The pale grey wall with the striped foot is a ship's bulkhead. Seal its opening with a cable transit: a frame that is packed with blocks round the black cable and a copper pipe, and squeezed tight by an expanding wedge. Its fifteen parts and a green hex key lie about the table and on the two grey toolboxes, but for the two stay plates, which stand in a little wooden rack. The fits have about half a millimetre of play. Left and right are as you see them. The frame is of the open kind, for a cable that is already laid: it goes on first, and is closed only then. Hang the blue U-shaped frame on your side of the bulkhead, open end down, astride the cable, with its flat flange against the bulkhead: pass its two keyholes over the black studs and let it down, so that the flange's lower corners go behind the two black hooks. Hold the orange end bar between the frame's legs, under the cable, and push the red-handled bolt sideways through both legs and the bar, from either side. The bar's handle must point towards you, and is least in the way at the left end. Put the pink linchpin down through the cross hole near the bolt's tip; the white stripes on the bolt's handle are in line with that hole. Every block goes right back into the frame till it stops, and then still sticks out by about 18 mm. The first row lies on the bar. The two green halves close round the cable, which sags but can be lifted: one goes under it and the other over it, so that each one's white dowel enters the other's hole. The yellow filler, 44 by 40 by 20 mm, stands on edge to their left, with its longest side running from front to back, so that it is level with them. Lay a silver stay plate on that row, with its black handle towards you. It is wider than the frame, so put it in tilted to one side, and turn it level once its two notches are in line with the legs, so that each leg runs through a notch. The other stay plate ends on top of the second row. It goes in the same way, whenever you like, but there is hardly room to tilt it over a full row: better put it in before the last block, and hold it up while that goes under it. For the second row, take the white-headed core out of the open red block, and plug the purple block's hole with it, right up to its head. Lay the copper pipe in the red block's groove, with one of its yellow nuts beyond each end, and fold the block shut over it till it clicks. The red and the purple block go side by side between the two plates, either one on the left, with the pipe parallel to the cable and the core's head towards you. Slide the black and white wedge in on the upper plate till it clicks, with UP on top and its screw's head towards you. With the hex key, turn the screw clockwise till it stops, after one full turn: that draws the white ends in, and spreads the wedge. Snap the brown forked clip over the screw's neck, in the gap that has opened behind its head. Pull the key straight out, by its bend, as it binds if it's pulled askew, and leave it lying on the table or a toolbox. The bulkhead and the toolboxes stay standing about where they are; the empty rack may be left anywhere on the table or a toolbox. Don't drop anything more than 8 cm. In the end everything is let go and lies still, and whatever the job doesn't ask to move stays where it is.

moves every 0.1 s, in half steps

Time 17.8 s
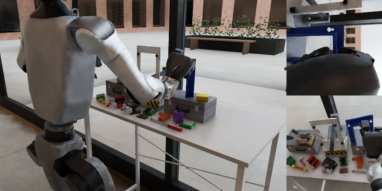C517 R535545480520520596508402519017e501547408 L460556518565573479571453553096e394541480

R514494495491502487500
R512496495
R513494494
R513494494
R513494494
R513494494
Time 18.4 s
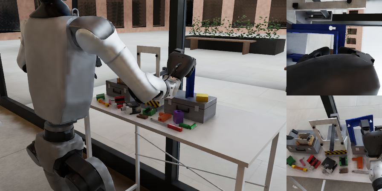C517 R536545480520522595505402521017e502547408 L460556518565573479571453553096e394541480

R509494495
R506496498
hold
hold
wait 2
R501502507
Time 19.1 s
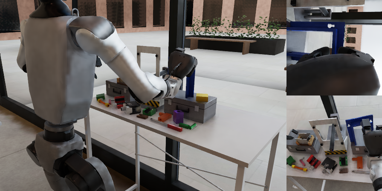C517 R537544480521521595505402521017e502546408 L460556518565573479571453553096e394541480

R502502511
R503504516
R500506516502500499500
R498506513
R498508513
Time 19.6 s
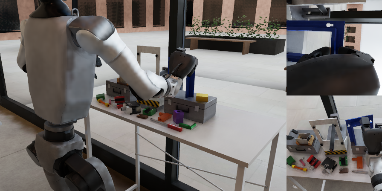C517 R538544482522520595505402520017e503546411 L460556518565573479571453553096e394541480

R498506515
R497506518
R499508517
R498506513
R497506508
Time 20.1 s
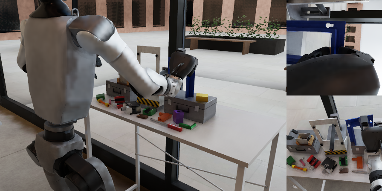C517 R539545485523520595505402520017e503545415 L460556518565573479571453553096e394541480

R495504504
R493502504
R493500504
R493500504
R494500502
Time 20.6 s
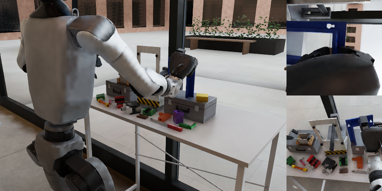C517 R539546485522521595504402520017e503545415 L460556518565573479571453553096e394541480

R496498501
hold
hold
hold
hold
hold
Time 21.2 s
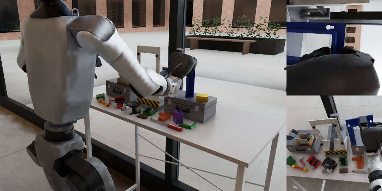C517 R538545485522520595504402520017e503545415 L460556518565573479571453553096e394541480

R500502500498500501481
R500502500498500501481
R503500500500500500488
R503500500500500500495
R503500500500500500495
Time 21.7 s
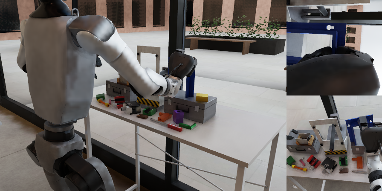C517 R538545485522521595504402520008e502545415 L460556518565573479571453553096e394541480

R502500499500502500495
hold
hold
hold
hold
R496484498
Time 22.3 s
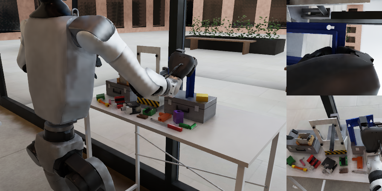C517 R538545485522521595505402521008e502545414 L460556518565573479571453553096e394541480

R493470495
R480456489503498503495
R468448485
R435432483507498508495
R409416481508500512495
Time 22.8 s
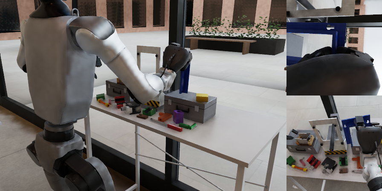C517 R533540483521524595508403522008e502547408 L460556518565573479571453553096e394541480

R385414499509504511495
R377422517511510509495
R394460531505514503495
R420486530503514495495
R447510528499514490495
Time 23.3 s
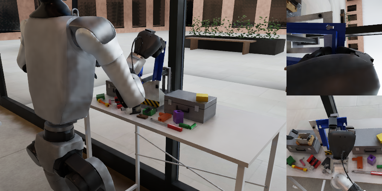C517 R509528487523521595517403517008e493553414 L460556518565573479571453553096e394541480

R459520526498510489495
R467522523497510487495
R467522523497510487495
R466524525497510487495
R467524523497510484495
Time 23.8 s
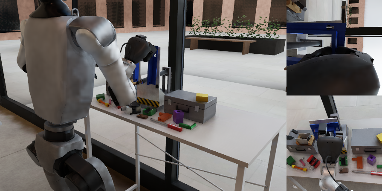C517 R502534493533522592511403519008e486554421 L460556518565573479571453553096e394541480

R487514527499506487495
R505504533501502492495
R508500525
R502502514
R494500505
